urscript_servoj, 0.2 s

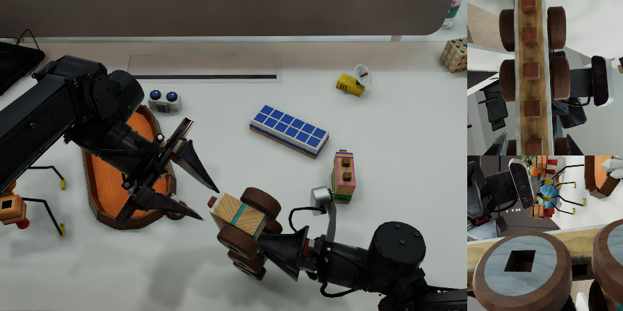R joints 28 95 23 69 -46 73, 270 -27 136, 29 96 -4, 20 -10 -97, 31. L joints -17 114 106 -86 56 -64, 307 53 197, -32 -78 -54, 81 -52 27, 42. Camera -1 3 698, 61 1 -79, 0 -100 -2
servoj([0.4842, 1.6591, 0.4043, 1.2102, -0.8075, 1.2743]) # right
rq_move(165) # right
servoj([-0.3049, 1.9977, 1.8435, -1.4986, 0.9814, -1.1135]) # left
rq_move(132) # left

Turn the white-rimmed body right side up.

servoj([0.4838, 1.6464, 0.4149, 1.2386, -0.8246, 1.2795]) # right
rq_move(202) # right
servoj([-0.3066, 1.9985, 1.8363, -1.5063, 0.9945, -1.1145]) # left
rq_move(135) # left
